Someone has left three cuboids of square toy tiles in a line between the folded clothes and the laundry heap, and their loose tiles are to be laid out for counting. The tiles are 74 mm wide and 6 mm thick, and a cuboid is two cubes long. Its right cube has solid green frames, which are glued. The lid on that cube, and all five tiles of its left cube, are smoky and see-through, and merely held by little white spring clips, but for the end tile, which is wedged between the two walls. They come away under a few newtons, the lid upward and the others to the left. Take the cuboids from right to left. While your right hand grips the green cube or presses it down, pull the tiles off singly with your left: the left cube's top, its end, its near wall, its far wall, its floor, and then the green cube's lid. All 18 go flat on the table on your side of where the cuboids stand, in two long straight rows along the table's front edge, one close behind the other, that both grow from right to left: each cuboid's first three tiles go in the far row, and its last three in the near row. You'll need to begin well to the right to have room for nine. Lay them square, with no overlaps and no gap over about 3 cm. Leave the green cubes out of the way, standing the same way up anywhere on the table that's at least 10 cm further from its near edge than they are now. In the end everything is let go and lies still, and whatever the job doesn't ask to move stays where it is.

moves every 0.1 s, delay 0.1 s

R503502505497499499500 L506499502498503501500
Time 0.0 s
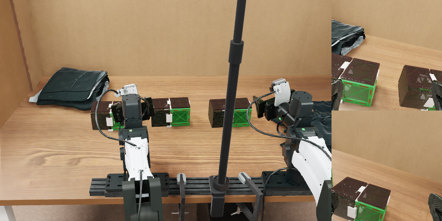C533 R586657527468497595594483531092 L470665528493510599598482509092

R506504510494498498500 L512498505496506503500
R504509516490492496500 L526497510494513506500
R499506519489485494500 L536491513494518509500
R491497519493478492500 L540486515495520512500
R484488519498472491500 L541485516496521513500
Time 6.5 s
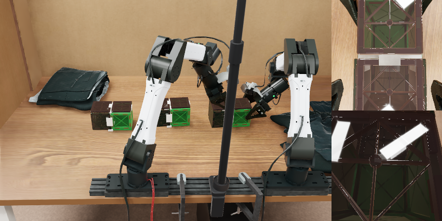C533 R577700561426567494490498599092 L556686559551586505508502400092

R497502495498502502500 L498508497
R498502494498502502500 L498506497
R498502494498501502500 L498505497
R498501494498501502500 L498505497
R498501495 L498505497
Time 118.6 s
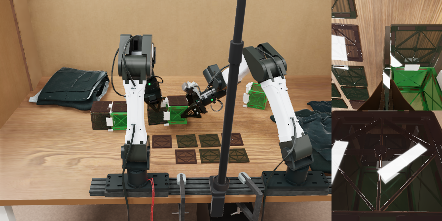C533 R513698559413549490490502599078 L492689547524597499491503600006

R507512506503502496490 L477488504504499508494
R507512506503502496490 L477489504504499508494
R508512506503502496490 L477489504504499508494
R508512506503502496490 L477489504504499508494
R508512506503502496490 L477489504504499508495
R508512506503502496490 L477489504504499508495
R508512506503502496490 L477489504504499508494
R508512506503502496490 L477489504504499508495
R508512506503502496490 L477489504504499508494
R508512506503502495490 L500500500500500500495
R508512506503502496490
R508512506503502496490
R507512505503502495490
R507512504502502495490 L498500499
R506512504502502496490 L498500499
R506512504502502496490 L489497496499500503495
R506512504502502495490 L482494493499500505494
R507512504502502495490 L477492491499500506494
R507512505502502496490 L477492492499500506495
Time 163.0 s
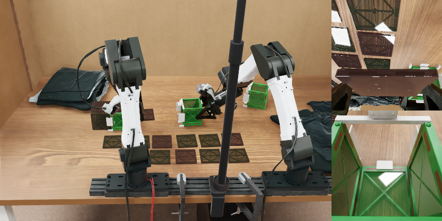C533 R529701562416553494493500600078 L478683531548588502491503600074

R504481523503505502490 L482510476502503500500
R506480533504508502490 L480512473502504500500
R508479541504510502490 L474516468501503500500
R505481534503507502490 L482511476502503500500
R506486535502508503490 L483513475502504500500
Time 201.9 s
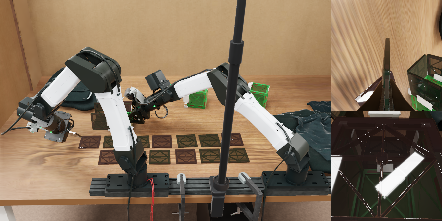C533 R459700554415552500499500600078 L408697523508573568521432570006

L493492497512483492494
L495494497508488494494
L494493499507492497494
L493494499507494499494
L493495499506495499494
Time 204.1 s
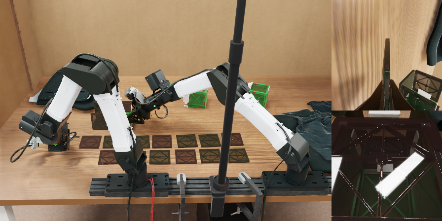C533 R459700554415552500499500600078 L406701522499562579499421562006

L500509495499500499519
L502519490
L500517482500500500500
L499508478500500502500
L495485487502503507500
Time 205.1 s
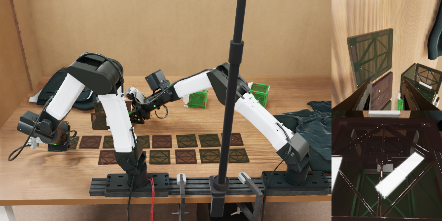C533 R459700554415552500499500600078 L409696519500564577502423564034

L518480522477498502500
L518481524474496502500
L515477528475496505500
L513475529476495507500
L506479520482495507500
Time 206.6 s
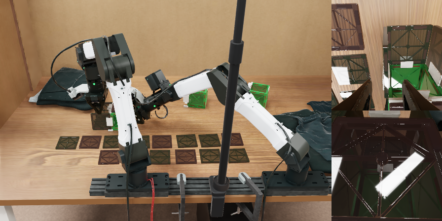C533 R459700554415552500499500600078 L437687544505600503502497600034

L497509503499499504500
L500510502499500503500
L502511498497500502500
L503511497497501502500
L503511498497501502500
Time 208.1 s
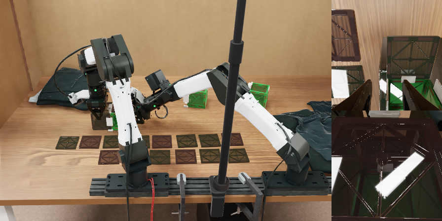C533 R459700554415552500499500600078 L436694545501600502500498600034

hold
hold
hold
L501499500500499499466
L500500499500498499466
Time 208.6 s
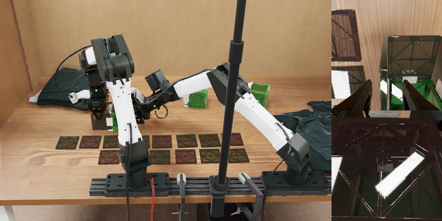C533 R459700554415552500499500600078 L436694545500600501501499600034

L500500500500497499489
L501500501500497499494
L501499501501497499494
L500499501501497499494
L495497501501497499494
L490494501501497499494
L485492501
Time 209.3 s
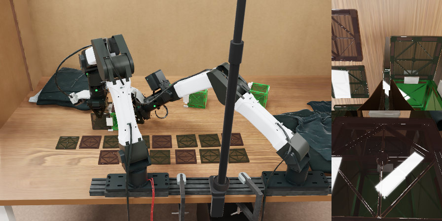C533 R459700554415552500500500600078 L436695544500600500500500600006

L480489501
L476487501
L473485501502500503494
L473484503503501504494
L471478504504500506494
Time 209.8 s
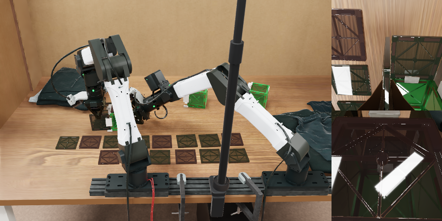C533 R458700553415552499499500600078 L435695543505600498498502600006

R501501502 L467471504504500507494
R501501502 L470474504504500507494
R501501502 L473479505504500507494
R502502502 L477484504504501507494
R502502502 L477485505504500507494
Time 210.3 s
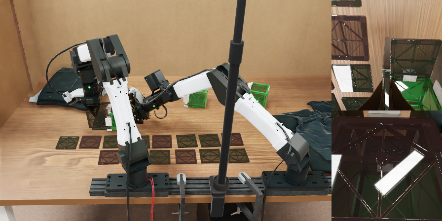C533 R458700553414551499499501600078 L433691543507600497498503600006

R502502502 L477485504504500507494
R501502502 L477485504504500507494
R501502502 L480487503503500507494
L486491502502501506494
L502498499
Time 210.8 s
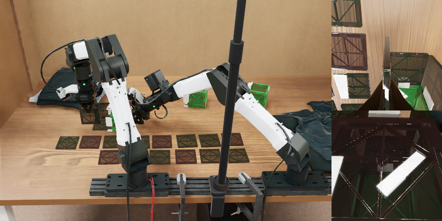C533 R458700553415552499499499600078 L425688544500600500497500600006

L509500501
L509500501
L509500501
L508500500
L508501500
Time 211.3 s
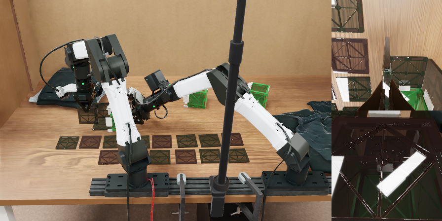C533 R458700553415552499498498600078 L425687543498600500498500600006

L507502500
L505503500
L503502500
hold
hold
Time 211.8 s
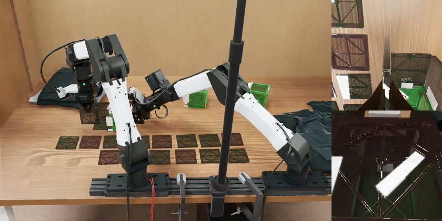C533 R459700554415552500499499600078 L426688543500600500499500600006

hold
R499500498
hold
R499500498 L494497495502499500494
R499500498 L489495491505498500494
L479495483511497500494
L468498475514496500494
L474500476510498499494
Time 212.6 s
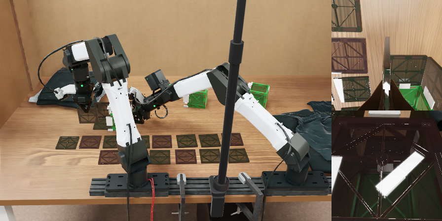C533 R459700554415552500500499600078 L423687541499600509497491600006

L474503480512500498494
L471506483517502498494
L477504486514502498494
L477504484514502498494
L473504486518503499494
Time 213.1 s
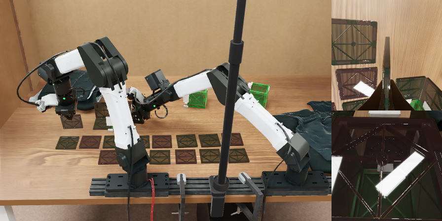C533 R459700554415552500500499600078 L410688533497596527493473596006

L479503488515503499494
L476504486517503499494
L472505490521505500494
L479504491517504499494
L479510489518505498494
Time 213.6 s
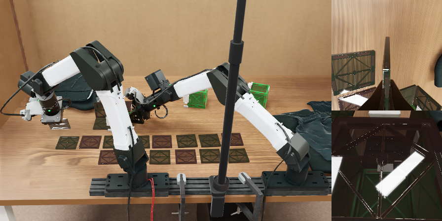C533 R459700554415552500500499600078 L398689528494587549495451587006

L477516490520505497494
L482517491516504496494
L485518490515504496494
L485515493516505498494
L483516492517504498494
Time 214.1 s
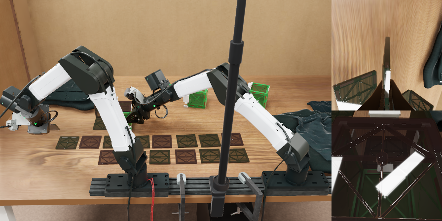C533 R459700554415552500500499600078 L389691525494577564498436577006

L487515492514503497494
L493514496511503497494
L495513499508502498494
L496515498506501498494
L497517496505501497494
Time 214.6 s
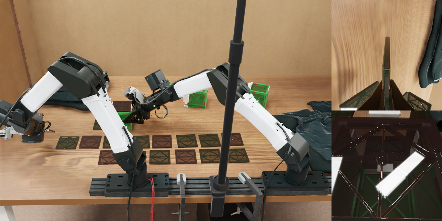C533 R459700554415552500500499600078 L384694524495566575501425566006

L499520494504500495494
L499521494504500495494
L499520494504500496494
L499517495503500496494
L500515495502500496494
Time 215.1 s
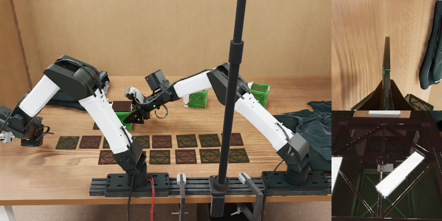C533 R459700554415552500500499600078 L383697523496563577502423563006

L500512495502500496494
L500511495502500497494
L500512495502500496494
L500512495502499496494
L499509496501499497494
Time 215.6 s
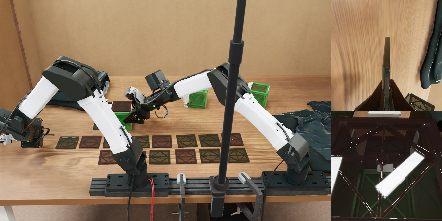C533 R459700554415552500500499600078 L383698523497563578501422563006

L499503499
hold
hold
hold
hold
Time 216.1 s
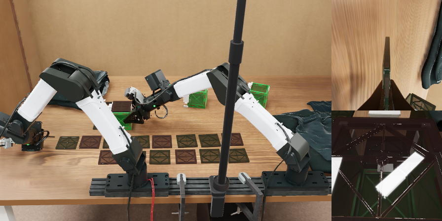C533 R459700554415552500500499600078 L383701522498562578498421562006

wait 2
L499500499500500500529
L499500499500500500529
L500510494500500499519
L501519490
L499516482500499500500
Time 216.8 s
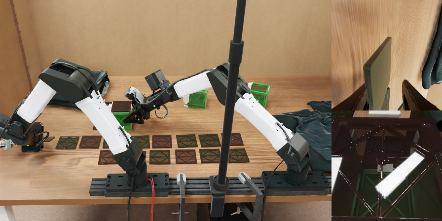C533 R459700554415552500500499600078 L383702521498562579498421562033

L500509477500499501500
L498487484500501505500
L497470494501503507500
L513457517499507507500
L523445534497510509500
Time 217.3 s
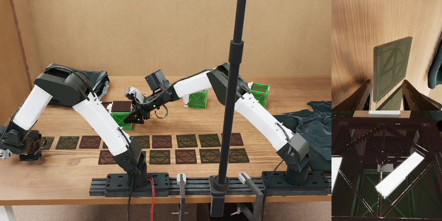C533 R459700554415552500500499600078 L383704515498562578495422562034

L530451540491509506500
L535468537486505501500
L529484525483500498500
L526488521482497498500
L526487522481497499500
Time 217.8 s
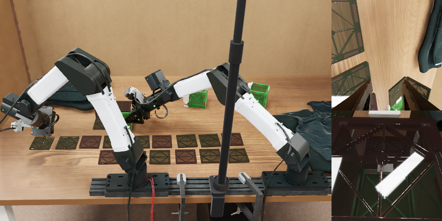C533 R459700554415552500500499600078 L396692528506570571504429570034

L526483526481497500500
L516482521486497502500
L514481521487496504500
L518481522486497503500
L523479528484498503500
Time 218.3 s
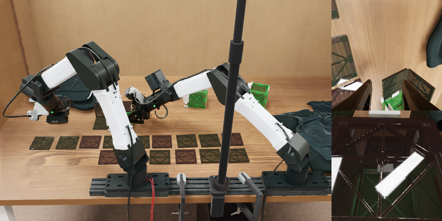C533 R459700554415552500500499600078 L408690538512583554502445584034

L516480524488497504500
L515483523488496504500
L519488522485496502500
L524489528484498502500
L518494523487498502500
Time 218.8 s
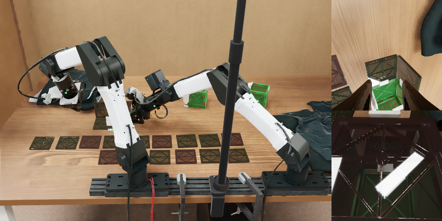C533 R459700554415552500500499600078 L417684547514590541503458591034

L519496521486496502500
L521495521483496502500
L526494526482497502500
L519496521487497503500
L518503518486496503500
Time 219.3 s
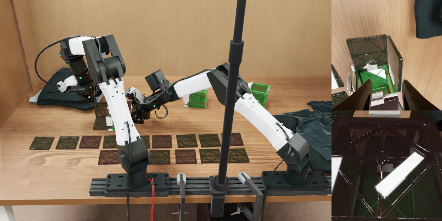C533 R459700554415552500500499600078 L430682559518596521504478597034

L520506514484496502500
L521509516484496502500
L516507512488497503500
L506510506493497504500
L500511500495497504500
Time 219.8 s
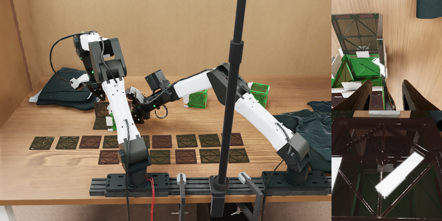C533 R459700554415552500500499600078 L439685565521598505502495600034

L499514498496498504500
L501516497495499503500
L502517494494499503500
L502514494494499503500
L502513494495500503500
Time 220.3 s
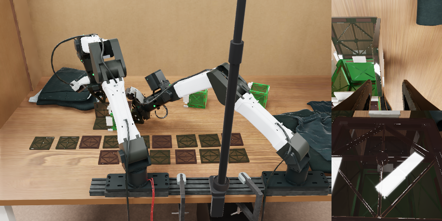C533 R459700554415552500500499600078 L438689566520598505500495600034

L503513494495500503500
L503514494495500503500
L503514494495500503500
L503512495496500503500
L503509494495500502500
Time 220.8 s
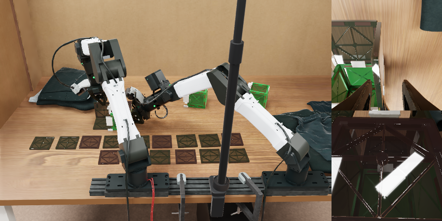C533 R459700554415552500500499600078 L438692566520598504500495600034

L503507494495500502500
L503506495496500503500
L502505496496500503500
L503505495496500503500
L503503496496500502500
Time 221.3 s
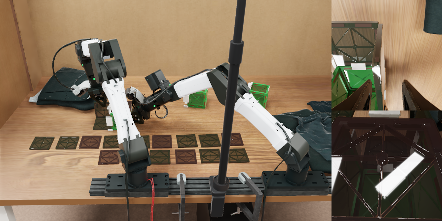C533 R459700554415552500500499600078 L438693566519598503500497600034

L502503496497500501500
L500501498
L500501498
hold
hold
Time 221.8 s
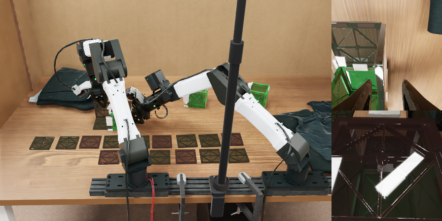C533 R459700554415552500500499600078 L438694565517598501500499600034

hold
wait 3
L500500499500501500466
L500500498500502500466
L500500498500502500488
L500500500501502500494
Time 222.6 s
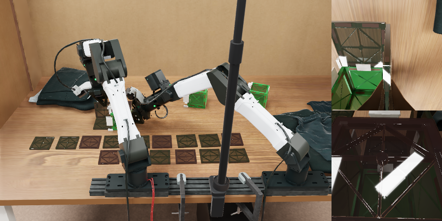C533 R459700554415552500500500600078 L438694564517598499500501600006

L500500500502502500494
L500500500502502500494
L495497500
L489495502
L484492503
L480490504
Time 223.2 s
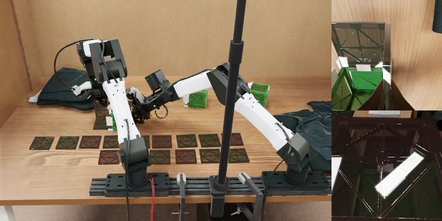C533 R459700554415552500500500600078 L438694564517598500501500600006

L476487504
L473485504503499502494
L473484505504499504494
L470478505505498505494
L466471504505497506494
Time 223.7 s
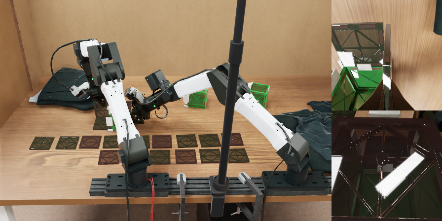C533 R459700554415552499499500600078 L438694564523597496505503600006

L467472505506496507494
R501502502 L469475505507495508494
R501503502 L473479505506495508495
R500502501 L477481504505496507494
L479482505506497507494
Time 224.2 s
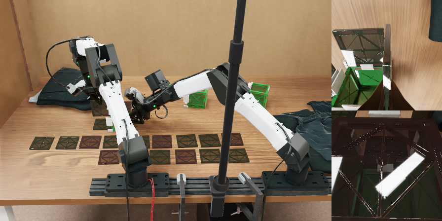C533 R459700553415552499499500600078 L435691564524597495506504600006

L480484505505496506494
L489488502503497504494
L496491503503499502494
L501494502
L502495501
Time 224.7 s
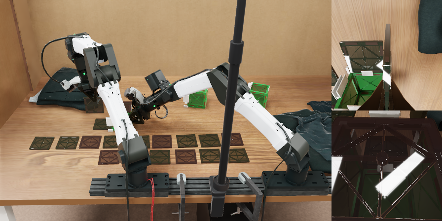C533 R459700554415552500499500600078 L429688565518598499503501600006

L502495501
L502495501
L502495501
L502498501
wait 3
L493487498503499501494
L485474495507498501494
L482470483510498501494
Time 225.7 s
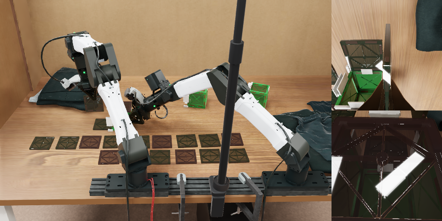C533 R459700554415552500499500600078 L428686565517599501502499600006

L483472470511498500494
L490480459509500497494
L497492466505501496494
L501502467507503496494
L503507465510503496494
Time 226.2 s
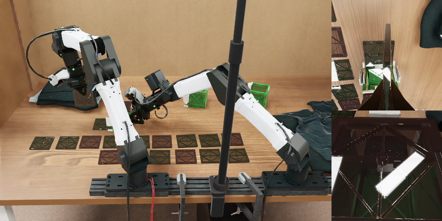C533 R459700554415552500499499600078 L422675553515598515496485599006

L504506456511503496494
L503502466510503497494
L505506468511504497494
L508513468513504497494
L509516461514503497494
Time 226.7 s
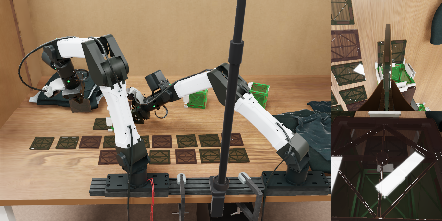C533 R458700554415552500499499600078 L421675540514595529495472596006

L509516460516504498494
L511516461518505498494
L512516465518506498494
L513517467519507498494
L513517468520508500494
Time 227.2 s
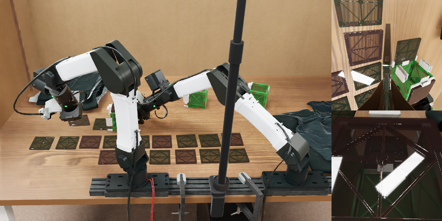C533 R458700554415552500499499600078 L423681521513586549492451587006

L514517469520508500494
L515517470521508501494
L515518471522508502494
L514517474521508504494
L511512484518508504494
